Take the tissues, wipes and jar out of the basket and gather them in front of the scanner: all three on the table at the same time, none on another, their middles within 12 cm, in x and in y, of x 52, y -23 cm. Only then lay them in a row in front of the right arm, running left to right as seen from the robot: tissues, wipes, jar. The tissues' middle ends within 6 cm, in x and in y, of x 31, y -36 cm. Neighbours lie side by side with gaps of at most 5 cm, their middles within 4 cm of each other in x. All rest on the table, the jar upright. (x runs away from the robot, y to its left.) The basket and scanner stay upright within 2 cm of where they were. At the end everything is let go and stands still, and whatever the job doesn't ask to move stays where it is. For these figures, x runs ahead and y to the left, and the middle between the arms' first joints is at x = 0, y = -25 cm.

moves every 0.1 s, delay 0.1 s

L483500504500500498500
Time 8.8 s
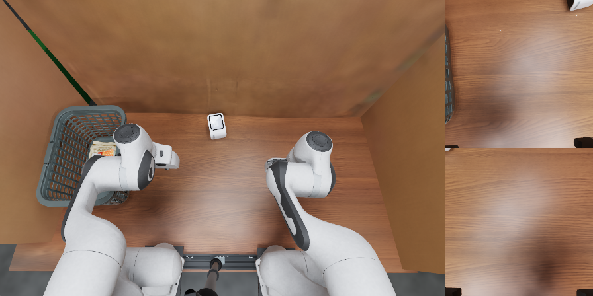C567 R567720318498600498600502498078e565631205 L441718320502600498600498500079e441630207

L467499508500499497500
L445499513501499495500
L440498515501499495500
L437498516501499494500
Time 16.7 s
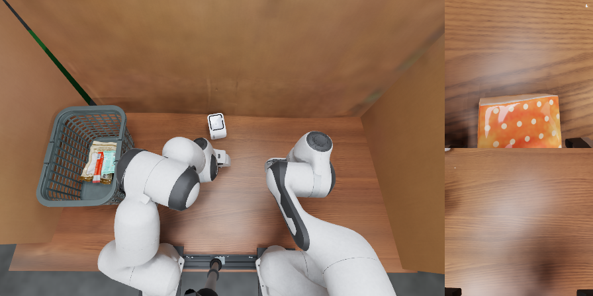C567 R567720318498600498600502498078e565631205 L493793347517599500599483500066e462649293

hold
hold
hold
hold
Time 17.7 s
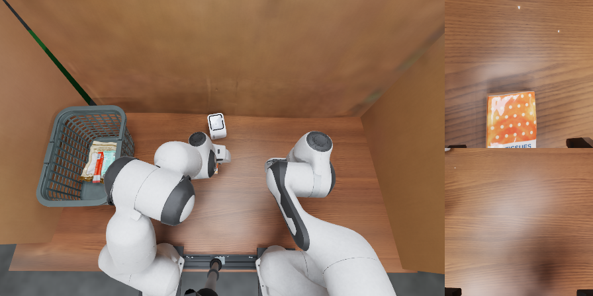C567 R567720318498600498600502498078e565631205 L489774348518598501598482501077e457638278

L461441492499500500500
L457445491499500499500
L455448492
L452450491500500499500
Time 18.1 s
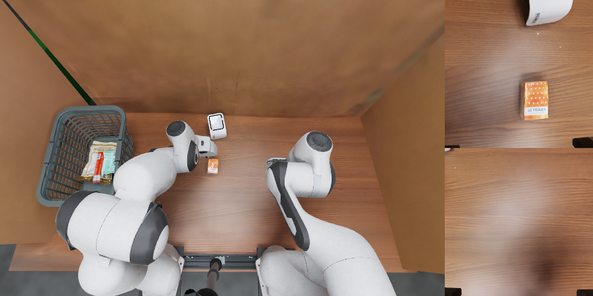C567 R567720318498600498600502498078e565631205 L472751346519598500598481502077e446627257

L451451491500499498500
L448454491
L447457491
L445461491500500499500
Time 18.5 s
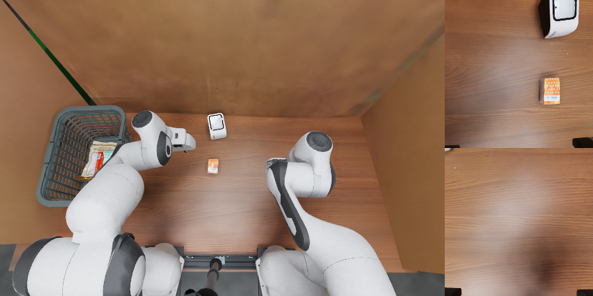C567 R567720318498600498600502498078e565631205 L450731344521598501598479503077e439625239

L443463491500500498500
L438471490500500497500
L437477491
L435486491500499498500
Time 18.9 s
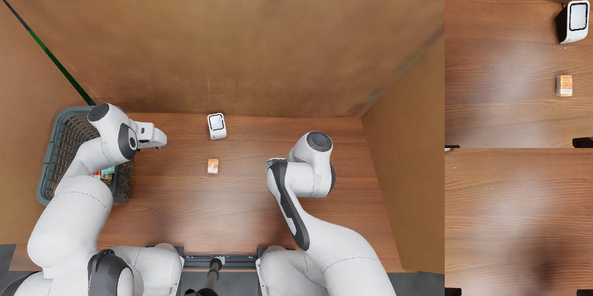C567 R567720318498600498600502498078e565631205 L424719341524597501597476504077e435625232

L434492491
L433498491500500497500
L434500493
L434506494500500497500
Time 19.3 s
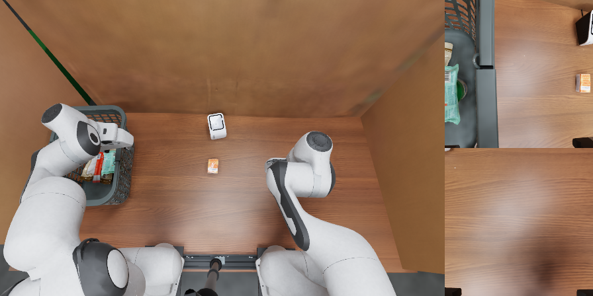C567 R567720318498600498600502498078e565631205 L396717338526597502596474506077e432625236

L435512494
L446532495500500497500
L458547497
L480563500
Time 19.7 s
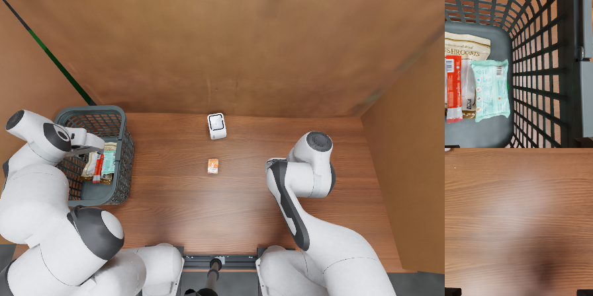C567 R567720318498600498600502498078e565631205 L373728335529596501595471507077e429627251

L493566502
L502553502
L501541502
L500518502
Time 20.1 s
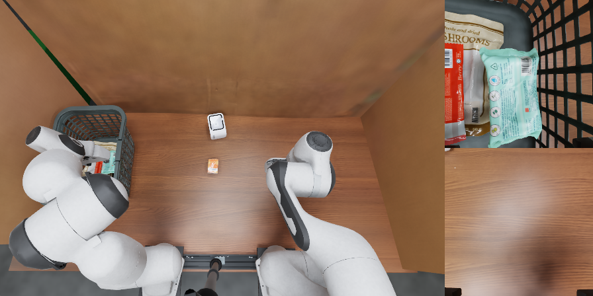C567 R567720318498600498600502498078e565631205 L371751335529596501596471507077e426631266

L501505501
L501497501
L501498500
hold
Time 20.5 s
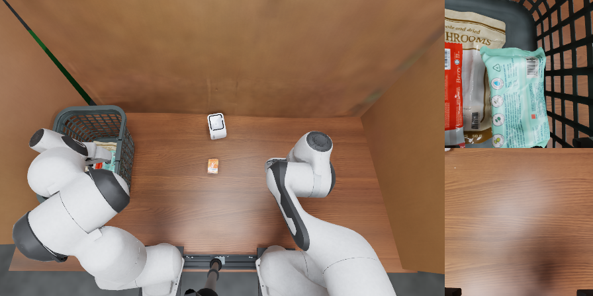C567 R567720318498600498600502498078e565631205 L371752336529596501596471507077e426632270

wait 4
L502511507501499498500
L504522513501498496500
L505532515500498496500
L504532513500499497500
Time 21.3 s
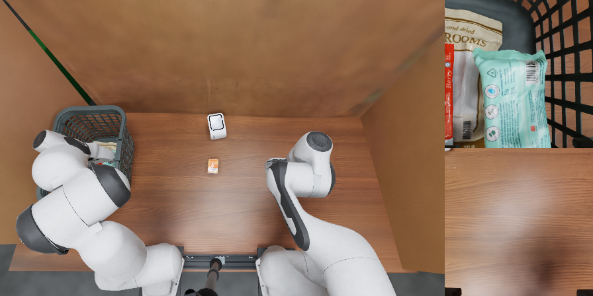C567 R567720318498600498600502498078e565631205 L373760339533594502594467508077e425635274

L504522507
L503517503
L502511502
L502509501
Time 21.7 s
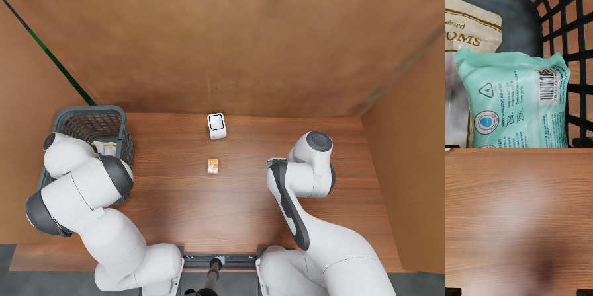C567 R567720318498600498600502498078e565631205 L375767341534594503593465508077e424639281

L501507500
L500505500
L497503501500500504492
L493501500499500507492
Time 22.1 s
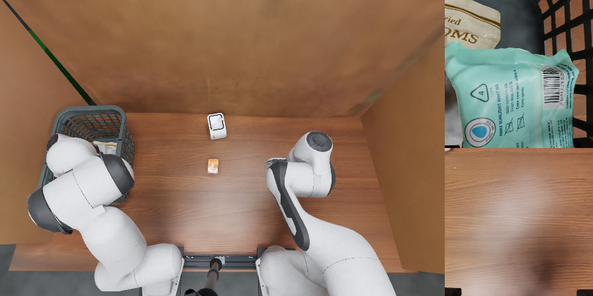C567 R567720318498600498600502498078e565631205 L374769341533594503594467508072e424640282

L493499499499500509460
L494498498498500508460
L496498499499500505460
L499500499499500502460
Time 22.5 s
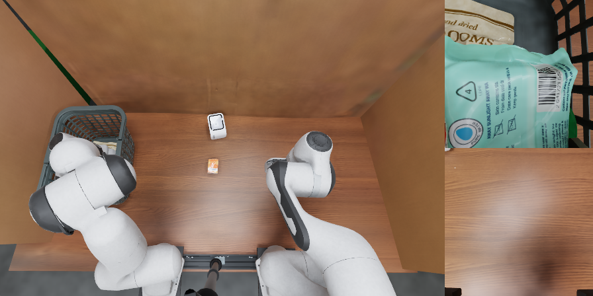C567 R567720318498600498600502498078e565631205 L372769340523597502597477508054e425639282

L499499500500500500460
L499499500500500500460
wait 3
L500482500
L499465500
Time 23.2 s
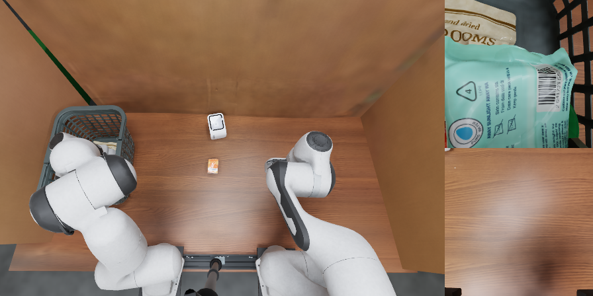C567 R567720318498600498600502498078e565631205 L372768341523597502597477508054e426637278

L499442499
L498435497
L499433498
L500433499
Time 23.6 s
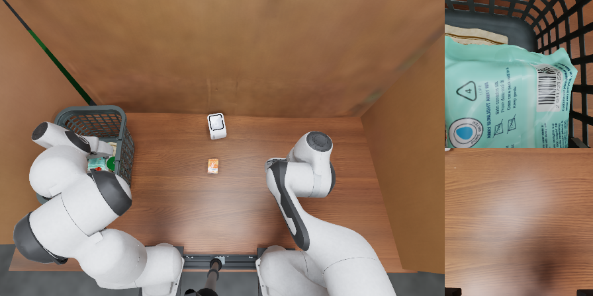C567 R567720318498600498600502498078e565631205 L371742341523597503597477508054e428630263

L514439501
L529443503
L550462505499501502490
L560478506499501503490
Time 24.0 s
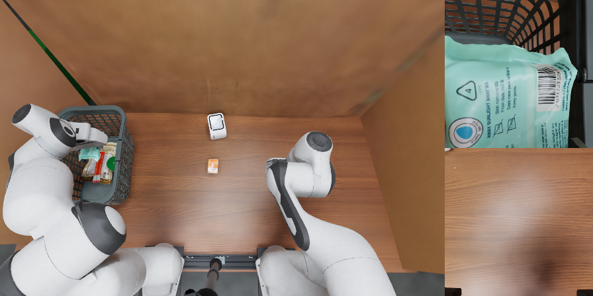C567 R567720318498600498600502498078e565631205 L382718342523597502597477507054e430626246

L566495506
L565499507500500502490
L565502507500501502490
L566503507
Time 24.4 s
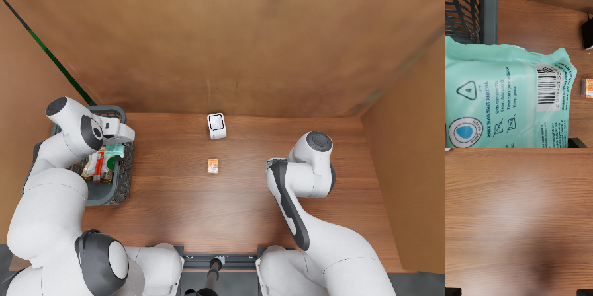C567 R567720318498600498600502498078e565631205 L410717343521598501598479506054e433625236

L566508508500500502490
L564512507501500502490
L563519508
L563522507501500502490
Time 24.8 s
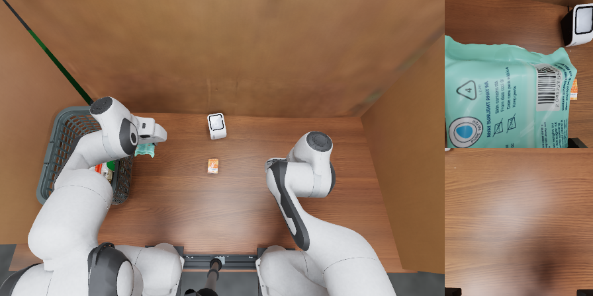C567 R567720318498600498600502498078e565631205 L437721345519598501598481505054e436625236

L560527508
L560530509500501502490
L558533509
L557535508
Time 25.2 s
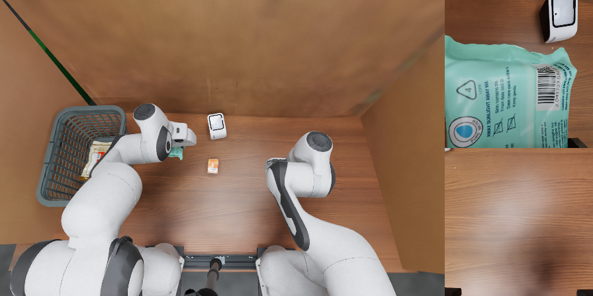C567 R567720318498600498600502498078e565631205 L462733347516599500599484503053e441625244

L556536508500500501490
L555538509
L556538510500500501490
L556538509500500501490
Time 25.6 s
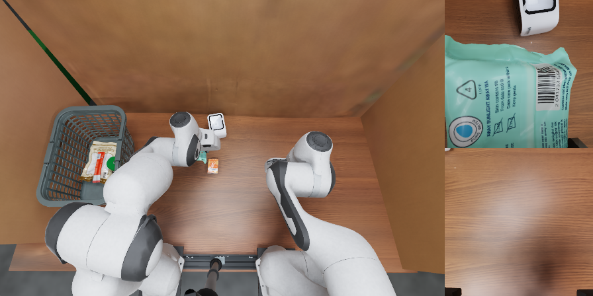C567 R567720318498600498600502498078e565631205 L485748349515599500599485502053e449628259

L555539508500501501490
L553540509
L550544509501500501490
L548547508
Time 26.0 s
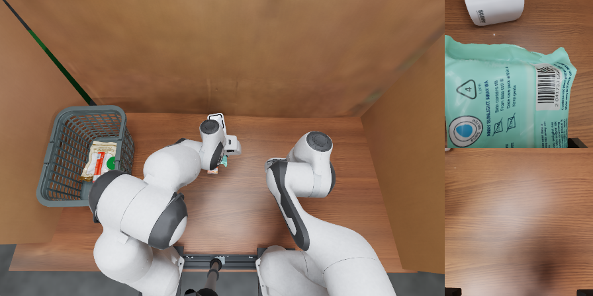C567 R567720318498600498600502498078e565631205 L507765351514599500599486501053e461637275

L541551507500500501490
L534554507
L518546506
L508536503
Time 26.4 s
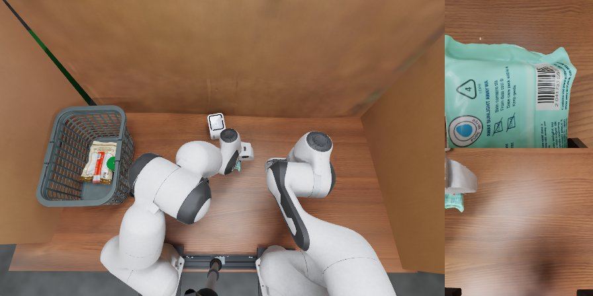C567 R567720318498600498600502498078e565631205 L521787352513599499599487501053e471649288

L501520501
L501514501
L502509501500501500460
L501508501500501500460
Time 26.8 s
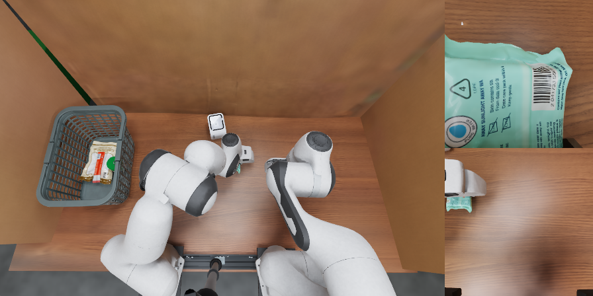C567 R567720318498600498600502498078e565631205 L521793352512599499599488501048e474655292

L501504501501500500531
L500502501501500500531
L500501500500500500530
L500501500500500500510
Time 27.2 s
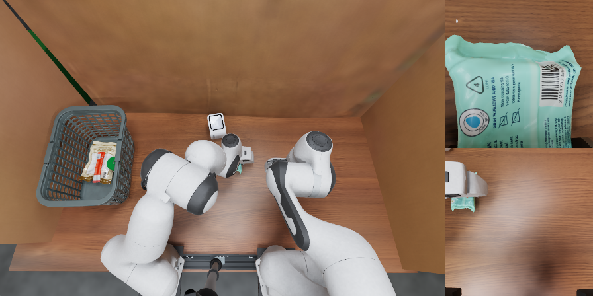C567 R567720318498600498600502498078e565631205 L521794352512599500599488500079e475656293

hold
hold
hold
hold
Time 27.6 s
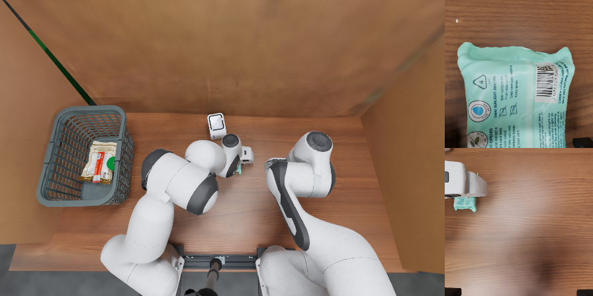C567 R567720318498600498600502498078e565631205 L521794352512599500599488500077e474654291

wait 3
L500482500
L499463500
L485443497499496500500
L471438494498493500500
L456444492498491499500
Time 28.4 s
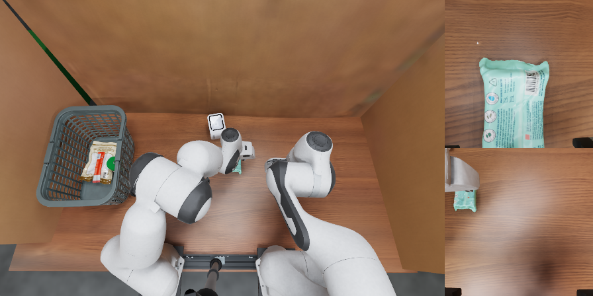C567 R567720318498600498600502498078e565631205 L516775353513599500599487506077e467644283

L452449492497490498500
L447455491497488498500
L445457491497488498500
L445459491497488498500
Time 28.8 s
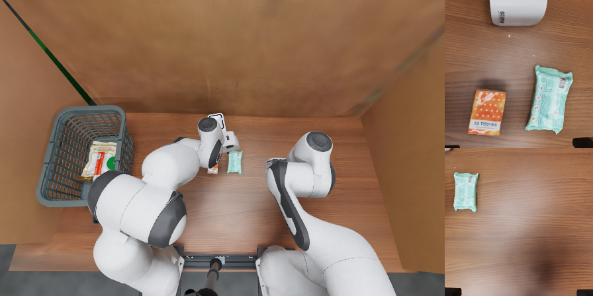C567 R567720318498600498600502498078e565631205 L495756351515599499596486523077e454632268

L445460490496487498500
L444461491496487498500
L444460491496487498500
L443462491496487499500
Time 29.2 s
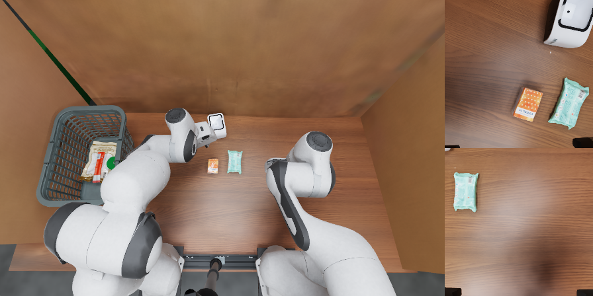C567 R567720318498600498600502498078e565631205 L471739349518598497589485543077e444626253

L442464491496487499500
L441468491496487498500
L440469491496487498500
L438473492495486498500
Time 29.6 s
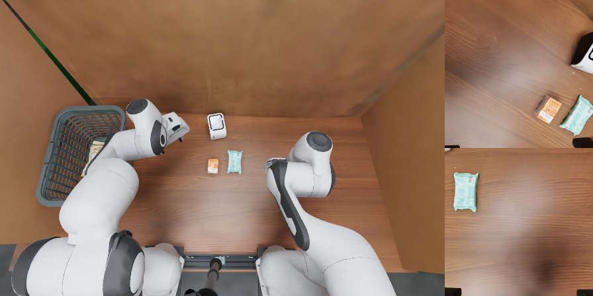C567 R567720318498600498600502498078e565631205 L445725347520598496578486561077e438624242

L438476492495486499500
L437482492495486498500
L436486491495485498500
L434493492495485498500
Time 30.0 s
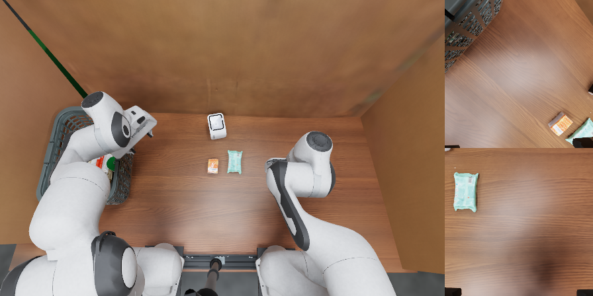C567 R567720318498600498600502498078e565631205 L418717344523597494562490578077e435625240

L434498494495485499500
L435502494494485498500
L434503494494486498500
L439518495495487498500
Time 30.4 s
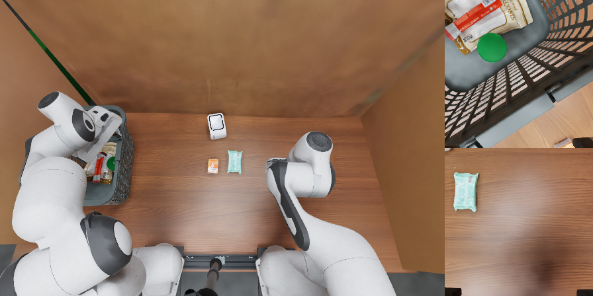C567 R567720318498600498600502498078e565631205 L389718342525596492542497591077e432626249

L446532496496488498500
L469554498497492498500
L486562501499496499500
L503567503
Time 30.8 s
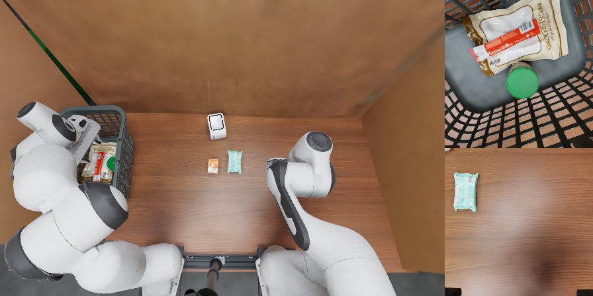C567 R567720318498600498600502498078e565631205 L373737341527596490530502595077e427630264

L506567502
L505553502
L504540502
L502517502
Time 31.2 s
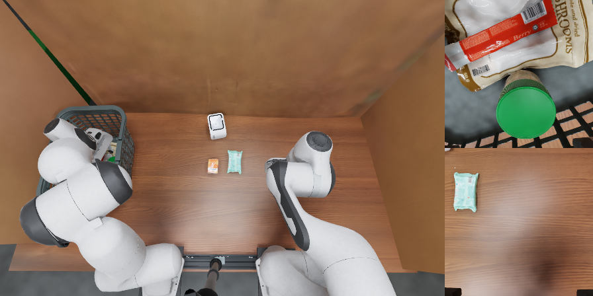C567 R567720318498600498600502498078e565631205 L375760341527596490530502595077e425636276

L501504501
L501497501
L502497501
L502499500
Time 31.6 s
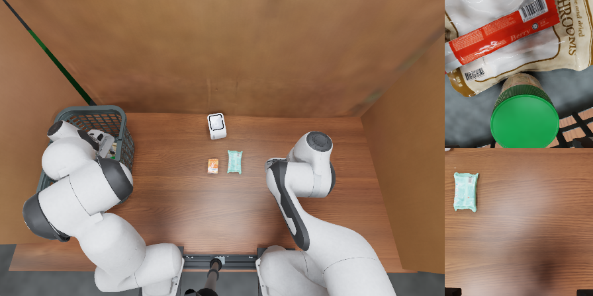C567 R567720318498600498600502498078e565631205 L375762341527596490530501595077e424637278

hold
hold
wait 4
L500513503
L501527507
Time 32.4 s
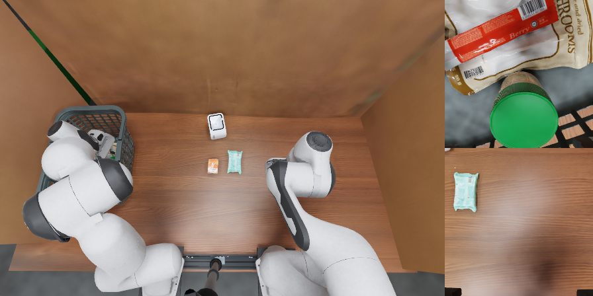C567 R567720318498600498600502498078e565631205 L375762341528596491530500595077e424638280

L502534506
L503529503
L502515500
L501511499
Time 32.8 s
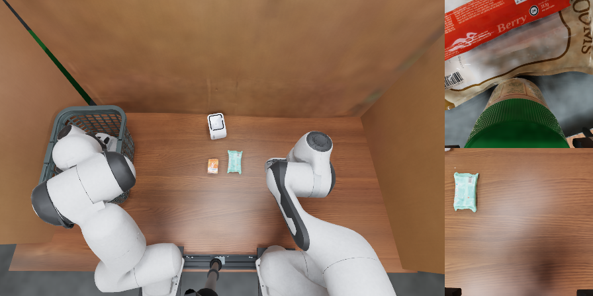C567 R567720318498600498600502498078e565631205 L377773342528596491530501595077e423642285

L501509501
L501507501
L500503501501500500460
L499501500501500500460
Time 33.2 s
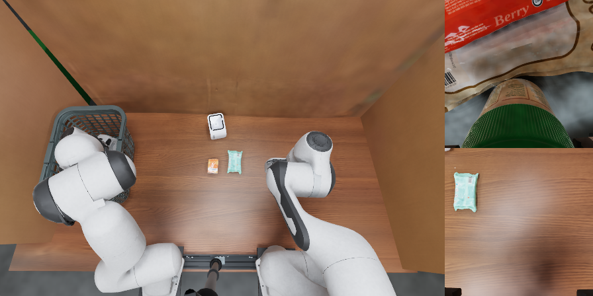C567 R567720318498600498600502498078e565631205 L377776342528596491530500595067e423643287

L499501500500500500460
L500501500500500500460
L500501500500500500460
hold
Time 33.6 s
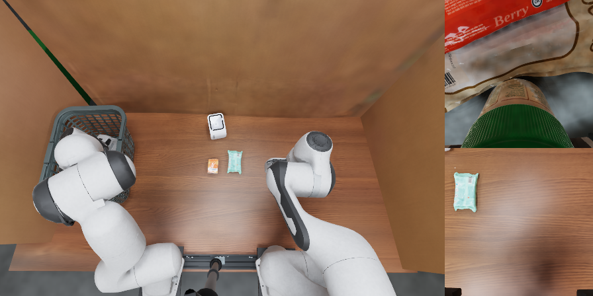C567 R567720318498600498600502498078e565631205 L377776342528596491530500595067e423642285

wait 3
L499483500
L498465500
L498440499
L498431497
L498430497
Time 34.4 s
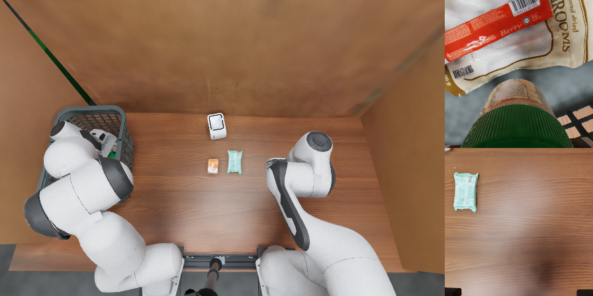C567 R567720318498600498600502498078e565631205 L376756343528596492530499595067e425636275

L498431498
L497431499
L497431499
L503432501
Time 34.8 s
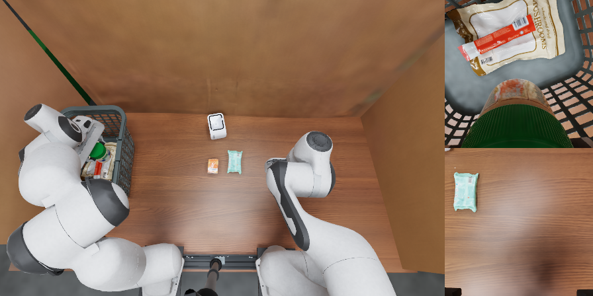C567 R567720318498600498600502498078e565631205 L375727342528596492530499595067e428629260

L509433502
L530445508
L546458513
L561479518
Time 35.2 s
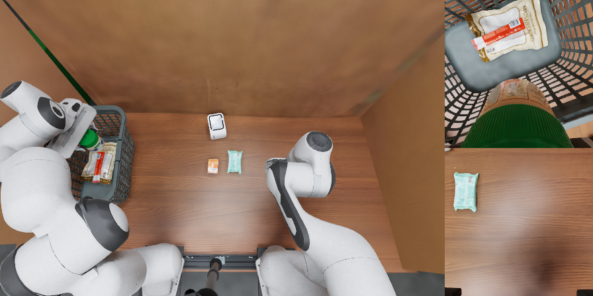C567 R567720318498600498600502498078e565631205 L386704346528596492530499595067e431626250

L563491518499501501490
L564499517
L565500518
L564506518
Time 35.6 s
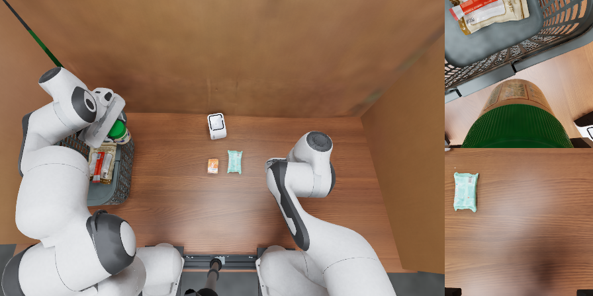C567 R567720318498600498600502498078e565631205 L413702353527596490532500595067e435625247

L563513518500500499490
L559525517
L556532517
L550541516500500500490
